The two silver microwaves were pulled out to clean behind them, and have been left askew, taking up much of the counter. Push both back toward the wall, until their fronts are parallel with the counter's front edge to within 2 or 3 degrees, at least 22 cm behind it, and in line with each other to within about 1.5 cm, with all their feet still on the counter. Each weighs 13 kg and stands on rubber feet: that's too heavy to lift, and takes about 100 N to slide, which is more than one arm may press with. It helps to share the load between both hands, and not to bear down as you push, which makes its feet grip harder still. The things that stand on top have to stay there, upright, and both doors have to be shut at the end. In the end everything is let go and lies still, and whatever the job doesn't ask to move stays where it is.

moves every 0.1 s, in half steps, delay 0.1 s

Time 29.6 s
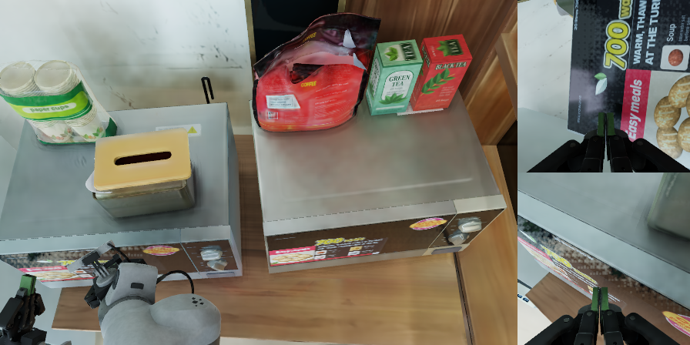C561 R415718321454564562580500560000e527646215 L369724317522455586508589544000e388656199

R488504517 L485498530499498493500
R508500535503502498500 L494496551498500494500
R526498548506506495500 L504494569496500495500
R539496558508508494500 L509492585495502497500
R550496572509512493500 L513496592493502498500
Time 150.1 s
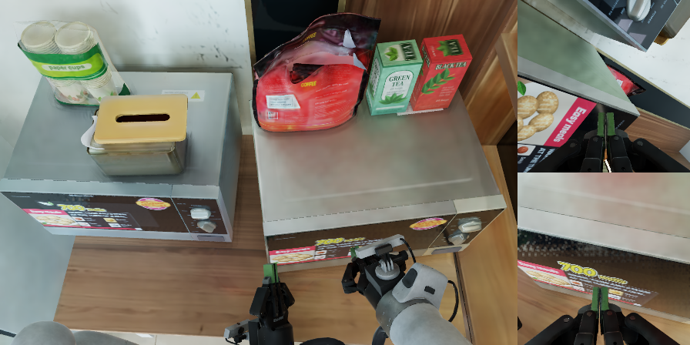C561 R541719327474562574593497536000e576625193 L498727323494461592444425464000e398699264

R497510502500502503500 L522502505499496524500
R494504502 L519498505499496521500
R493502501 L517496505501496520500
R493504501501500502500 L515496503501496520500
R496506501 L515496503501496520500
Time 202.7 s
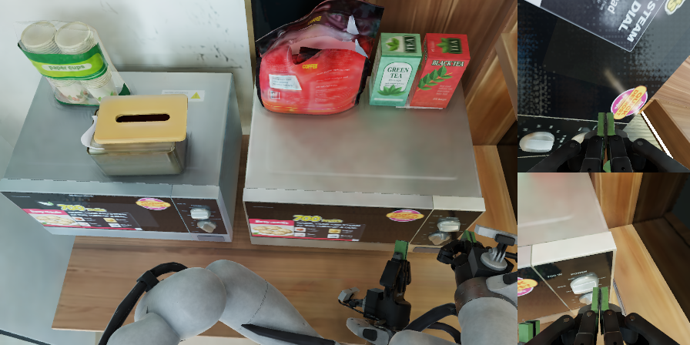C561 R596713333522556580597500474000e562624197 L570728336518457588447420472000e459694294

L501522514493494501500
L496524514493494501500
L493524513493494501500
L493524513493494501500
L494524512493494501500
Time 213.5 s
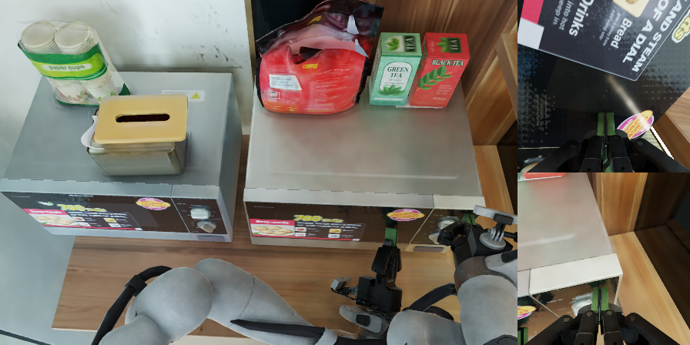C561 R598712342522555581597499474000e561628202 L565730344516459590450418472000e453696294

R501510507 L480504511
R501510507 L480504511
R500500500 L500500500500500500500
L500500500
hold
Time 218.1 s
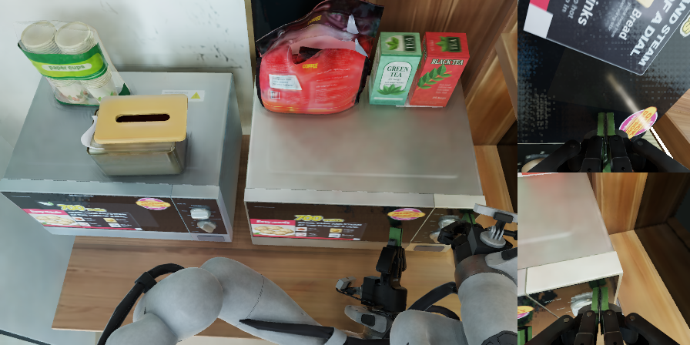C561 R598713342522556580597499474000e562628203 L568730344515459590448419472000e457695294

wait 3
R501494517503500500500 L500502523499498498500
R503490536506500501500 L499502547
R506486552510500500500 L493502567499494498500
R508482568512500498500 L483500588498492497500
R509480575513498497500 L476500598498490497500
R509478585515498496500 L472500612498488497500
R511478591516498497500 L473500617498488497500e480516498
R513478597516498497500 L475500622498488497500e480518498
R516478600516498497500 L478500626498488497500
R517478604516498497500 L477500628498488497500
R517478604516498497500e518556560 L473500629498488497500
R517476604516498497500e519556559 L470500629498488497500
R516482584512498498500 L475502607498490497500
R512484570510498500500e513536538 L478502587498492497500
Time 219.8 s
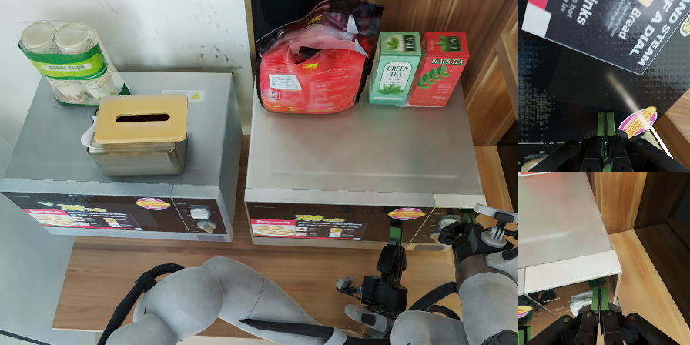C561 R599713343522556580597499474000e562628203 L568730344515459590448419472000e457695294

R513484564510498500500 L475502584498492497500
R511482555507500499500e513526528 L477502570499494498500
R511484542506500501500 L477504557499496498500
R510484535e510514515 L476504547
R508486527 L476504540499498498500
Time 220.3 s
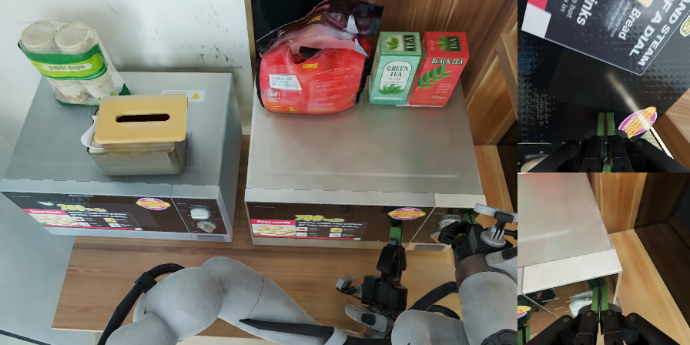C561 R599714343522556580597500474000e562629203 L568730344515459590448419472000e457695294

R506486526 L477504539
R502488522503500500500 L479504532
R503488516 L480504526499500498500
R502488512 L481504521
R502490506 L483504514
R501490502500500500500 L483504508
R502490499 L481504508
R502490499 L482504507
R502492499 L481504508
R502490499 L479502509
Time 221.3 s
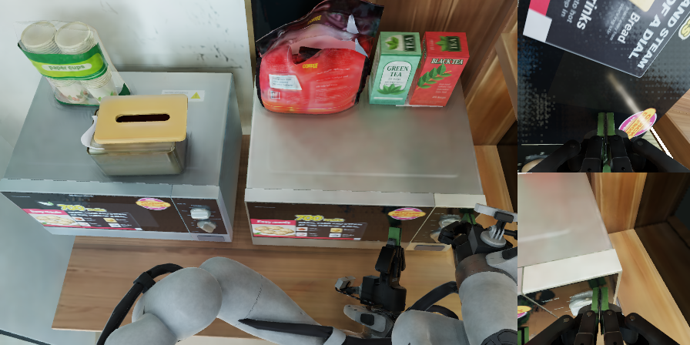C561 R599714343522556580597500474000e562629203 L567731344515459590449419472000e457695294

R502490499 L478500510
R500500500 L500500500500500500500
L500500500
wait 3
Le500500500
Le500500500
hold
R500496474 L500496474
R498492450 L501492450
R499484429500500500540 L498486430500500500540
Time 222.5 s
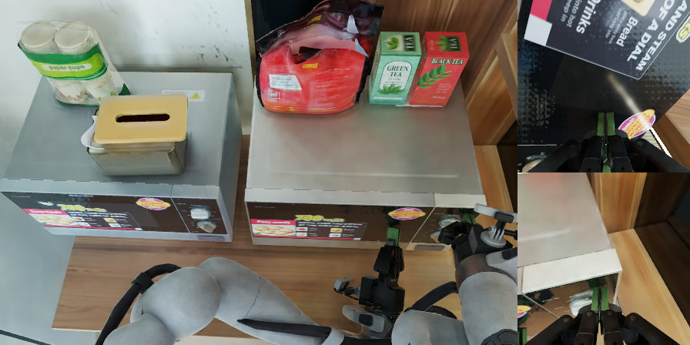C561 R599715342522557580597500474000e562628203 L567731343515459590448419472000e456695294

R498476417500500500540 L497484423500498500540
R495470417502498499540 L495484430500498500540
R493470424502498499540 L495486443501498502540
R490474439503498500540 L495488458501496502540
R489478448501498502540 L494490467501496502540
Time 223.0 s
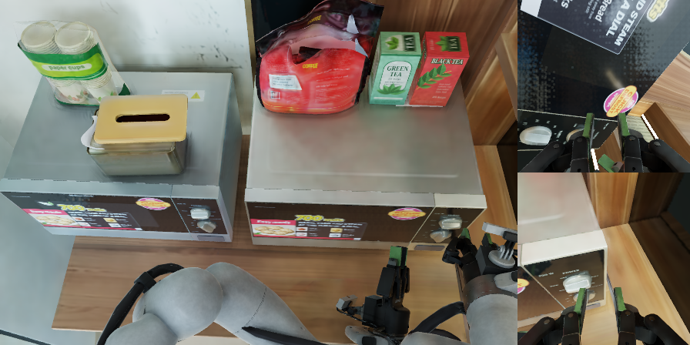C561 R600713332522557579596499474036e562624197 L567728332516460590448419473031e457695294

R489478455501498502540 L495490471501496502540
R492480461503498500535 L494490474501498502540
R493480462503500500526 L494488474501498502534
R492480465503500500517 L496488475501498502526
R491480466503498500508 L496486475501496502517
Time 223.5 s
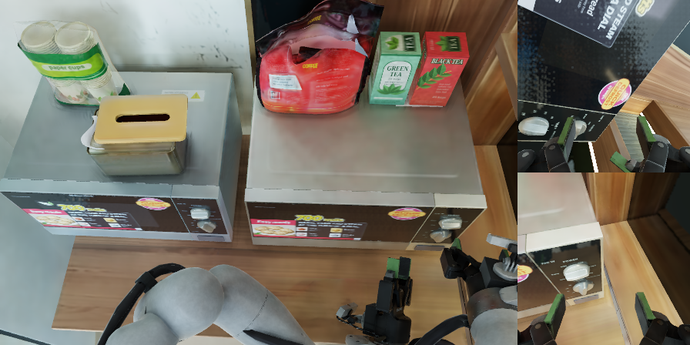C561 R599711327522557579596499474082e562621192 L567727327516460590448419473072e458695294

R492480468 L495486478501496502509
R494482474 L496488483
R494484479 L498490488
R493484485 L499490493
R493486488 L499490493
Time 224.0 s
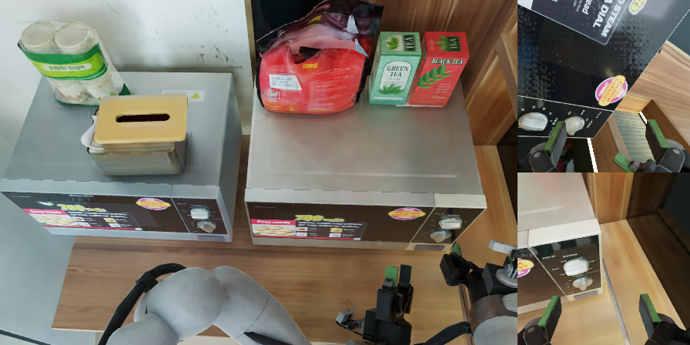C561 R599710324522558579597499474085e562620189 L566727325516460590448419473085e458695294

R493486488 L501492494
R494486487 L501494494
R496488488
R497492490
R498496494
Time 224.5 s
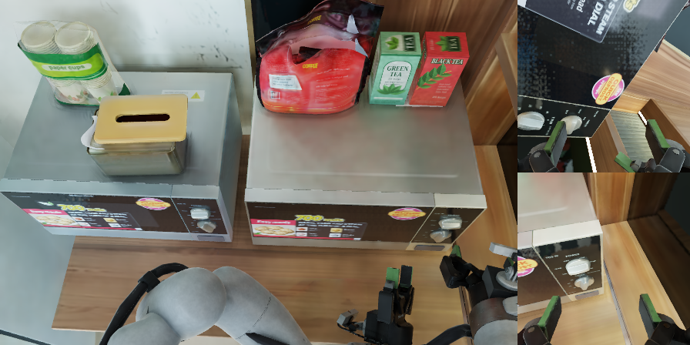C561 R599709323521557580597500474085e562619188 L566725324515459590449419472085e459695294

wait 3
R501502504
R502502503
R501502504
R501502504
R501502504
R501502504
R501502504
R501502504
R501502504
R501502504
R501500504
R501500504
R501498504
R501498504
hold
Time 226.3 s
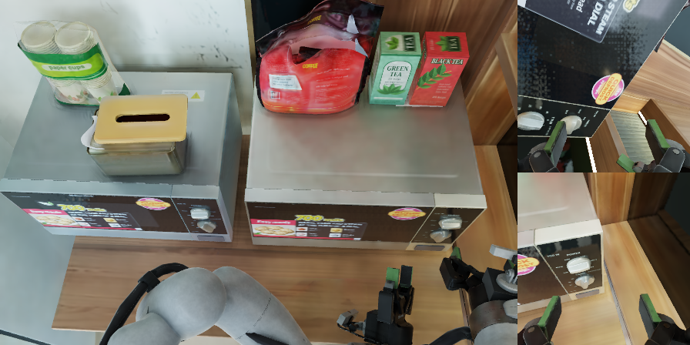C561 R598709323521556580597500475085e562619187 L566725324515459590449419472085e459695294

hold
hold
hold
hold
L471496508501498502460
L441490516502496503460
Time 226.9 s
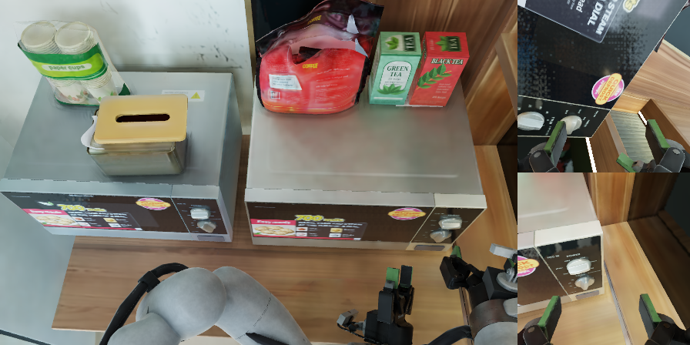C561 R598708323521556580597500475085e562619188 L566725324515459590449419472084e458694294

L415486519504494505460
L429488513504498505460
L425482509509500508460
L425476506513502510460
L418470507517502515460e432436483
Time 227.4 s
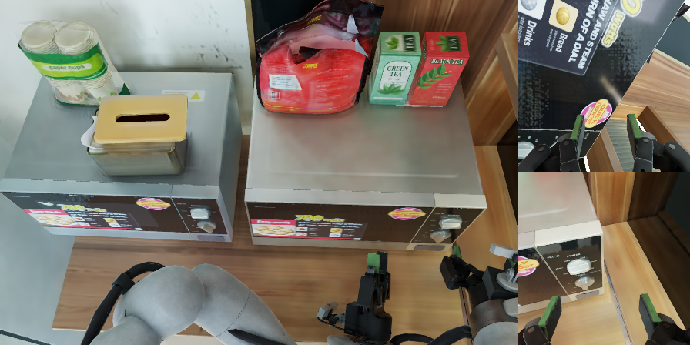C561 R598708323521556580597500475085e562619188 L554723328512458590453418468043e449690293

L437474504514504512461e448446486
L433474503515504516469
L434474501519506521478
L429472501523508525487
L423472503523510532500
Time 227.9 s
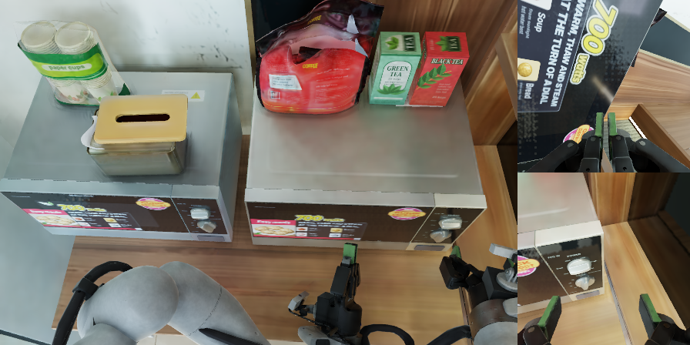C561 R598708323521556580597500475085e562619188 L539719331513450586460418459002e439680290

L417470502524512537500
L433474500520512535500
L432476495520512538500
L434478494521514542500
L453484492515512534500
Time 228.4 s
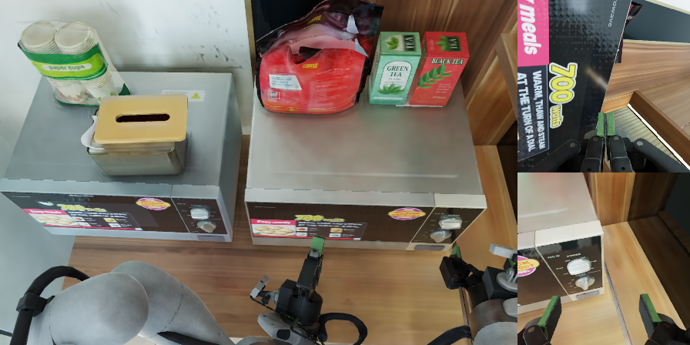C561 R598708323521556580597500475085e562619188 L522715334525442578476419447000e430664282

L445484493514512537500
L441484493514514543500
L429486495513514548500
L421486497511512552500
L418486497508512555500
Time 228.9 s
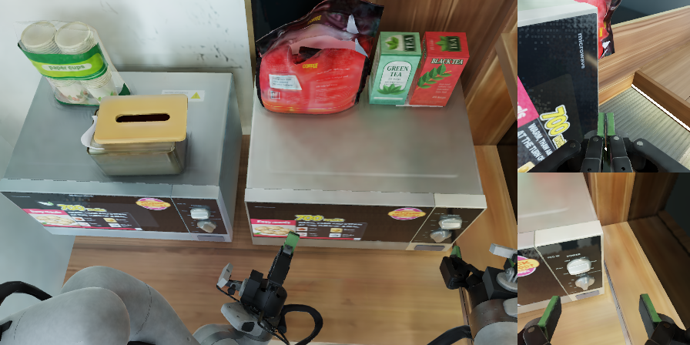C561 R598708323521556580597500475085e562619188 L509712335541442570495421438000e428647272

L422486496507512556500
L427486495504510556500
L429486495501508556500
L429488495498506555500
L428488496495504555500
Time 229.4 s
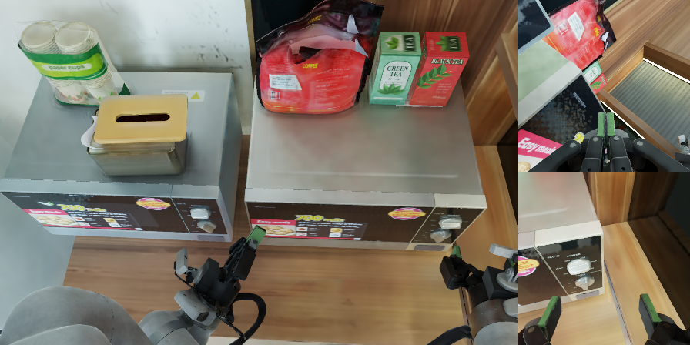C561 R598708323521556580597500475085e562619188 L493709336560454566520429432000e433629255

L426488498493502555500
L425488499491500556500
L424488502490498554500
L423490503487496554500
L420490505486492552500
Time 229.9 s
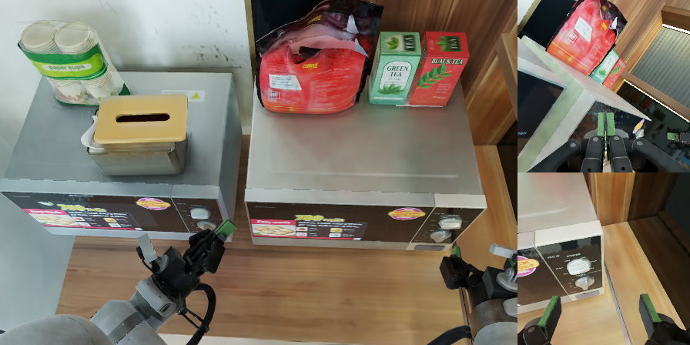C561 R598708323521556580597500475085e562619188 L478706339570477567545442432000e444617238

L417488508484490551500
L415488512484488551500
L411486517483486549500
L409486524483484549500
L407486528482482548500
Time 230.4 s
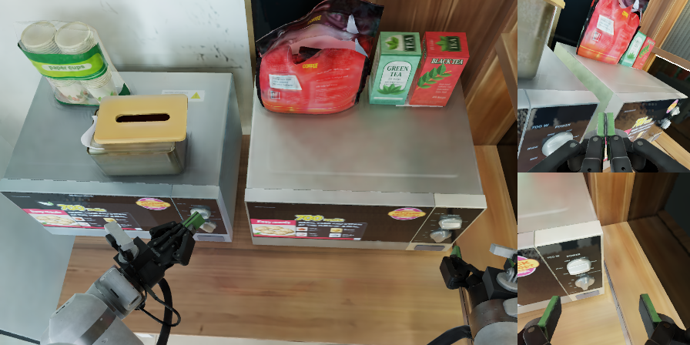C561 R598708323521556580597500475085e562619188 L462702341568504574568459439000e458611224

L407488531482480545500
L407490534481478543500
L411496536480478542500
L419500537479478537500
L438504532481482528500
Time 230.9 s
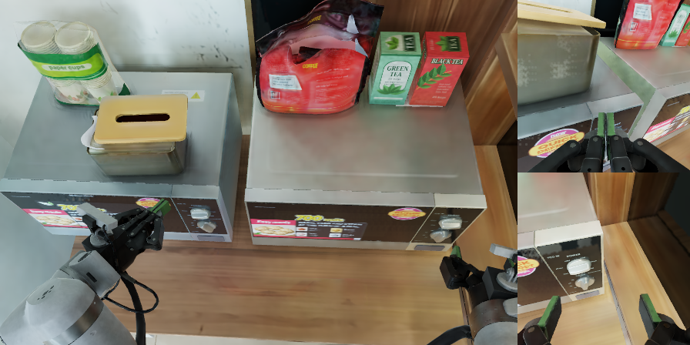C561 R598708323521556580597500475085e562619188 L445698347552527581585480452000e468611216

L447508530483484524500
L454512529485486520500
L457514527485488517500
L462514526486488514500
L468514523488490510500
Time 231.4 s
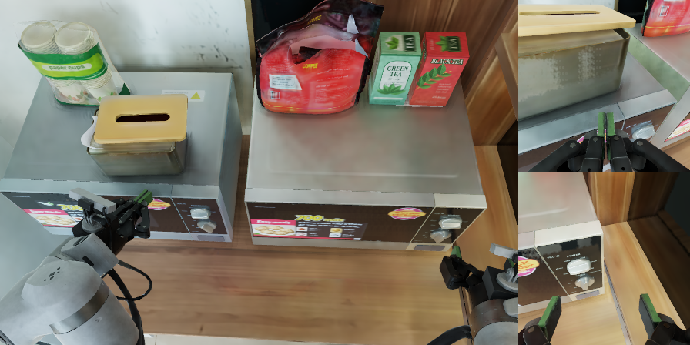C561 R598708323521556580597500475085e562619188 L437697351538539583592494461000e471611215

L475516520488492504500
L478516517488492504500
L477518519488492504500e494500525
L476518522488492504500
L475518523488492504500
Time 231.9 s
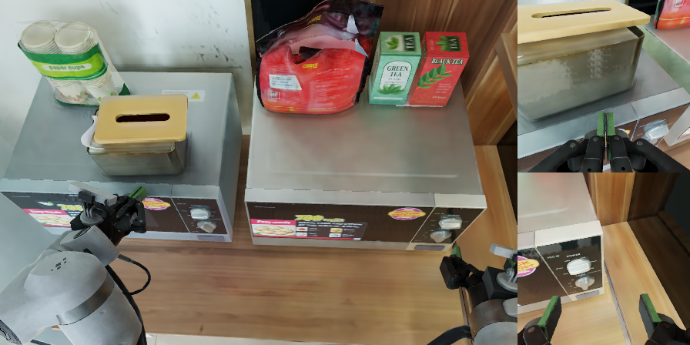C561 R598708323521556580597500475085e562619188 L433697353532544584593500464000e472611215

L479516519490492503500
L485516517492494499500
L488518514492496496500
L490518513492496496500
L490518513493496495500
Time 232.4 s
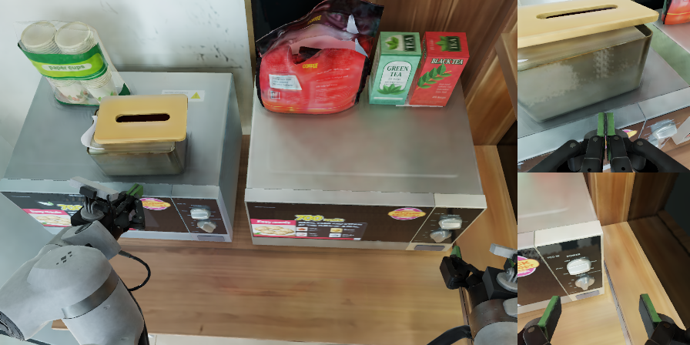C561 R598708323521556580597500475085e562619188 L432697354529547584594503466000e472611216

L490518513492496493500
L492516512493498495500
L493512511495498497500
L496508508
L498504504
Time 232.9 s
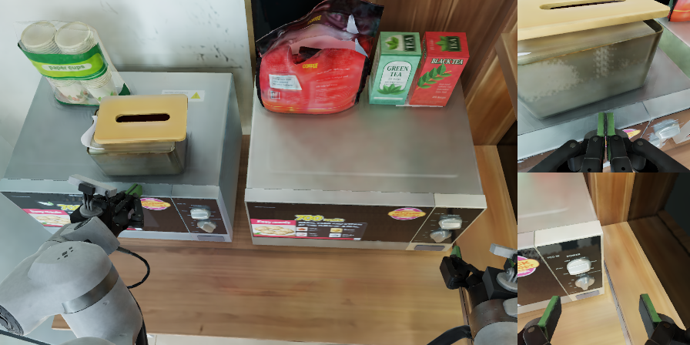C561 R598708323521556580597500475085e562619188 L431698355528549583595500468000e471611218

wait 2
L502498496
L502498496
L502498496
L502498496
L502498496
L502498496
L502498496
L502498496
L502498496
L502500496
